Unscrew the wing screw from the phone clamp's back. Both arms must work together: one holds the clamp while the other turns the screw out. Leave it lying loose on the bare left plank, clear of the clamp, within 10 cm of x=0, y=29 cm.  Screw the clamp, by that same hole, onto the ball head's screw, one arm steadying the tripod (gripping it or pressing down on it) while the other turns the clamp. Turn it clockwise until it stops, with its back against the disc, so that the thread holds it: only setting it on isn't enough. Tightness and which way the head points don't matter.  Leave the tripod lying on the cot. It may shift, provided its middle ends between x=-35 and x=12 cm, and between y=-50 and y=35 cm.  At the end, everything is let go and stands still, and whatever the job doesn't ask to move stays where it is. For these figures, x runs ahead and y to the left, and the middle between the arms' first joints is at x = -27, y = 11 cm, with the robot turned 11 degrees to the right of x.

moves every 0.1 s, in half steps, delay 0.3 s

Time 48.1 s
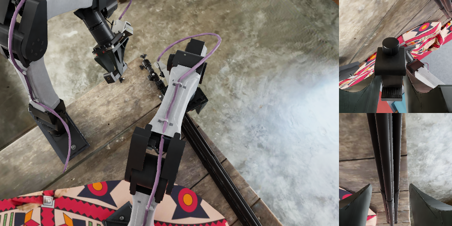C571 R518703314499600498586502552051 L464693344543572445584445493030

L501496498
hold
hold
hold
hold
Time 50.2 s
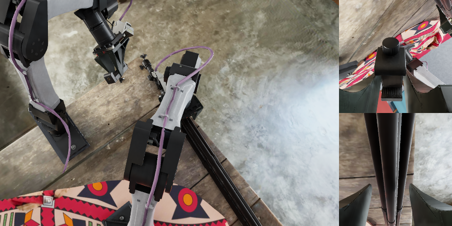C571 R516716313499600498585502553051 L465693343543571444583445494030

hold
R500498500501502498460
R498500499501502498460
R498498499500500500466
R498496499500500500486
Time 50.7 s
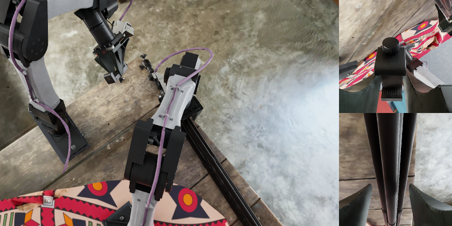C571 R516716313499600498585502553043 L465693343543571444583445494030

R500496500500500500487
R500496500500500500487
R500482491500498500490
R502468483500494500490
R504464469503486499490
R508462453503478499490
R512460448504472500490
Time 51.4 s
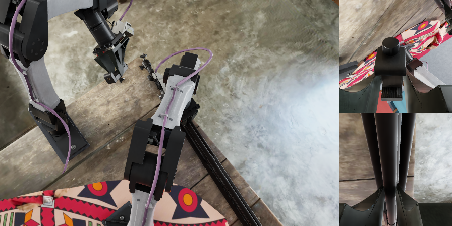C571 R517717313500600498585501553014 L465693343543571444583445494030

R517460455508468497490
R525460459511468496490
R528460460513466495490
R527462462513466495490
R527464462513466495490
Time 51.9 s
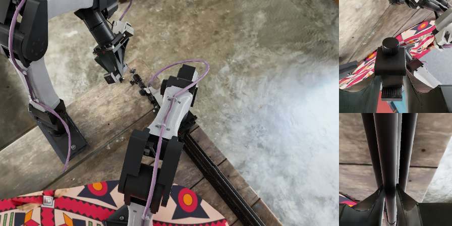C571 R514716301497600492578507563014 L465693343543571444583445494030

R528470465513468495490
R528474465513472495490
R525490476513478495490
R522502486513484495490
R519498498512490495490 L510514489
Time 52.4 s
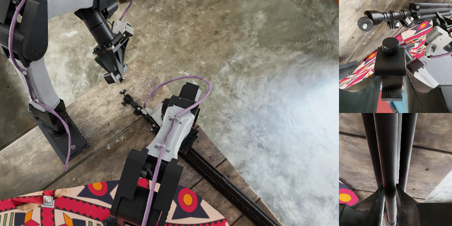C571 R516716289497600492566508575014 L465693343543571444583445494030

R518496500506492496490 L516526481
R517496502504492497490 L520532472
R517496502505492498490 L516518477
R517496502505492498490 L514512480
R517496502505492498490 L515512483
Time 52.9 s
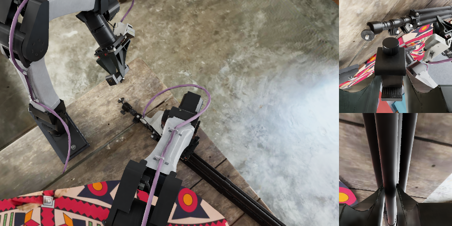C571 R517717286499600496563504578014 L466696342543572445583445493030

R514496503504492497490 L514514480
R513496502504494497490 L513510482
R513496502504494497490 L512508484
R511496501504494497490 L514508485
R513496502504494497490 L512508484
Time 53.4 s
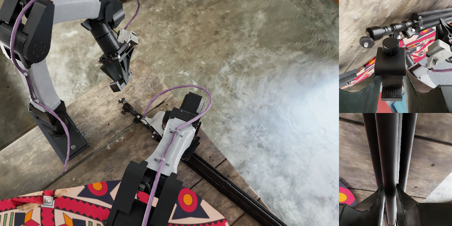C571 R518717286498600497562503578014 L468700339542572444584446494030

R513496502501494498490 L511506487
R513496502501494498490 L507502490
R512496503504494497490 L508498493
R510496503501494498490 L507498495
R505496503 L505498494
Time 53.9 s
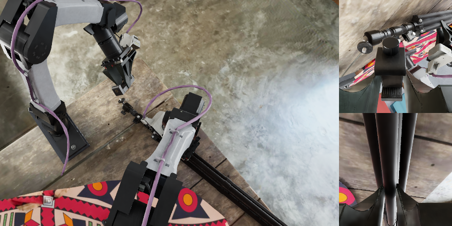C571 R518717286498600497562503578014 L469702337542572444584446494030

R505496503 L504498495
R503496504 L504498495
R501496503 L504496497
L503496499
hold
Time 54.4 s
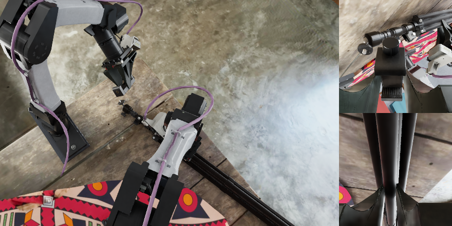C571 R519717286499600498560503580014 L470702337542571444584446495030

R501498503
R501498503
hold
hold
R501498503
R501498503
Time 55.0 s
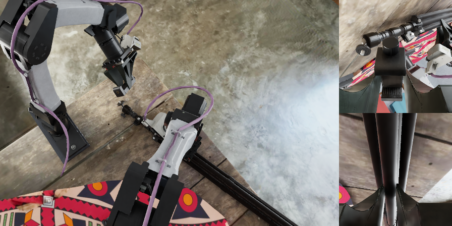C571 R519717286499600498559502581014 L470702336543571444584445495030

R501498503
R501498503
R503498504
R503498504
R501498503
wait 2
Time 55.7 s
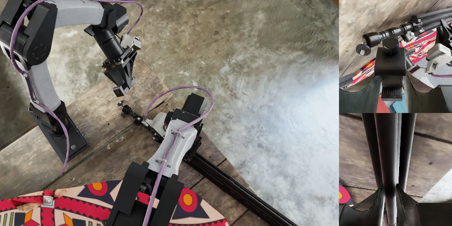C571 R519717286499600498560502580014 L470702336543571444584445495030

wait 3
R499502502
R499506502
R500508500
R500510500
R500510500
R500510500
R500510500
R500510500
R500510500
R498510499
R498510499
R497508496
R500500500500500500490
hold
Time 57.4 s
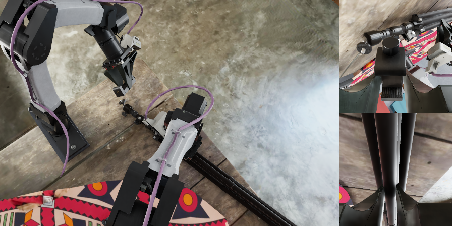C571 R520717286500600498561502580014 L470702336543571444584445495030

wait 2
L484510501502500501490
L470518503504500502490
L455526500505500503490
L445532502507500504490
L456524503505500503490
L462526499
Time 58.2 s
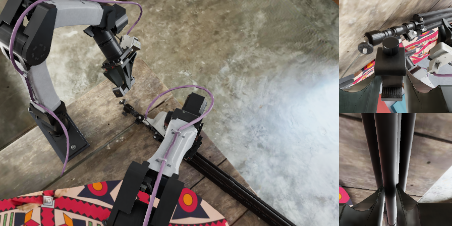C571 R520717286500600498561501579014 L469702336543571445583445494030

L468528498
L469528496503502504490
L477524493
L484522488498502504490
L488518488
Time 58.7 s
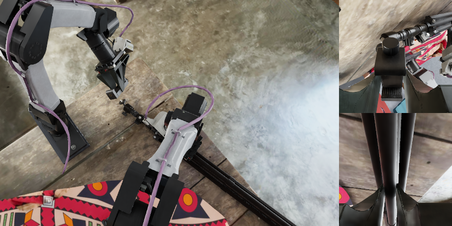C571 R520717286500600498561501579014 L463707336544573447583445494030

L492518485495500502490
L494518481495498502490
L494518479492498503490
L495512482492498503490
L498506486492498503490
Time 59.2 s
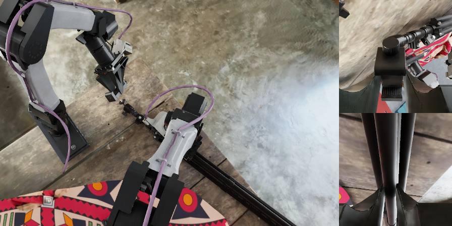C571 R520717286500600498561501579014 L462709335544573448583445492030

L497506488492498503490
L496506489493498501490
L496506489493498501490
L496506489492498503490
L497504492495500502490
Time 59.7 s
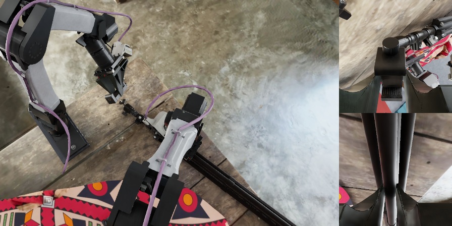C571 R520717286500600498561501579014 L462710334544573448583445493030

L498504495
L498504495
L497504496
hold
hold
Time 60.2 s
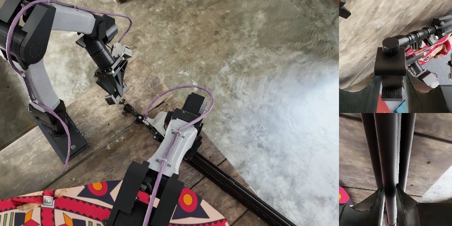C571 R520717286500600498561501579014 L462711333544572447583445494030

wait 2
L501502498
L504504497
L504506495
L504506495
L504506495
L506506496
L506506496
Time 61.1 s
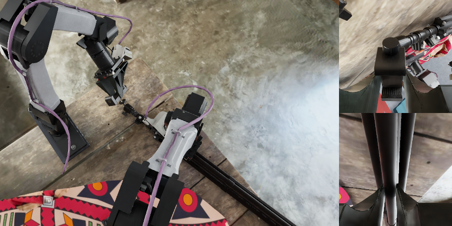C571 R520717286500600498561501579014 L462712332543572446584445494030

L507506495
L505508494
L505508494
L504506497
L501504498
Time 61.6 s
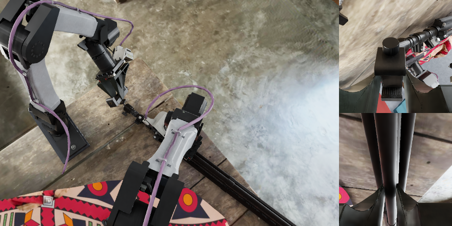C571 R520717286500600498561501579014 L463713332544572446583445494030

L502504496
L502504496
L502504496
L500500500500500500490
hold
L499500502
hold
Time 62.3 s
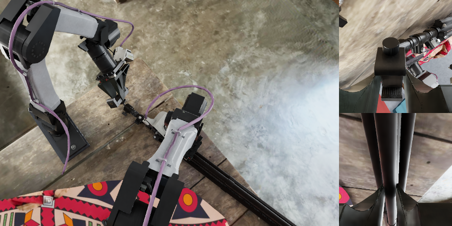C571 R520717286500600498561501579014 L463713331544572446583445495030

L501500503515522483490
L501500503527544467490
L501500503540562455490
L500500504549574446490
L500498509552580443490
L501498512554582440490
L501498512554582440490
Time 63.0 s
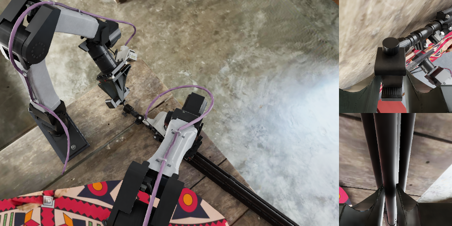C571 R520717286501600498560501580014 L463713331544571445573436477030

L500496513556582440490
L499498515556582440490
L499498515557580439490
L500500513557580439490
L500502513557580439490
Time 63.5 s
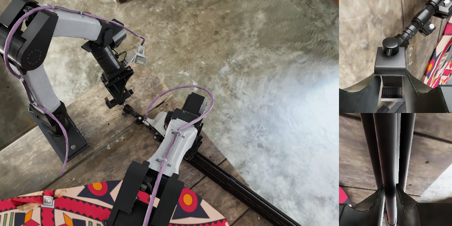C571 R520717286501600498560501580014 L463713330543571444528430434030

L503502512557580439490
L501502512556580440490
L501504512556580440490
L501504512556582440490
L499502511556582440490
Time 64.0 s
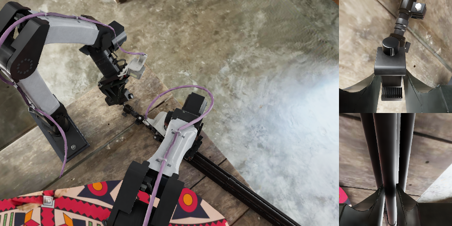C571 R520717286501600498560501580014 L463714330544571444470453417030

L499502511556584440490
L499502511543562457490
L498502513531540473490
L500500500500500500490
R502500505 L500500500500500500490
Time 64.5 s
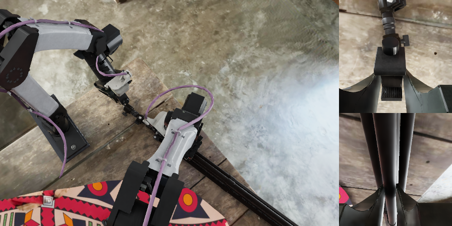C571 R520717286501600498561501579014 L463714331544571445427492432030

R502500505
R502500505
R502500505 L498498504
R502500505 L497494505
R500500504 L496492509
R500500504 L493490510
L494486513
L495484515
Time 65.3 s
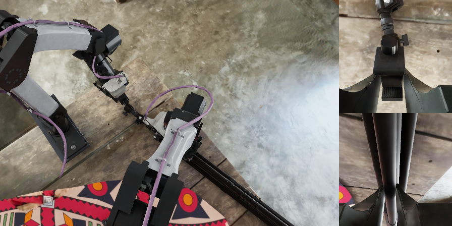C571 R520717286501600497562502579014 L463714331544571445424496435030

L500500500500500500490
L500500500
hold
hold
L499500502500500500540
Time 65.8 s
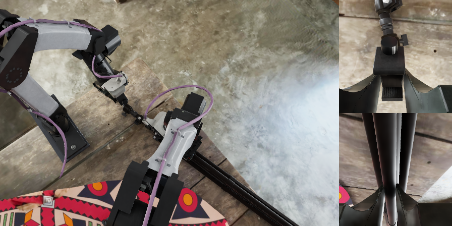C571 R520717286500600498560502580014 L462714330544570444425494434030

L499498502500500500540
L499498502500500500533
hold
hold
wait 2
R500500500500500500532 L495490511
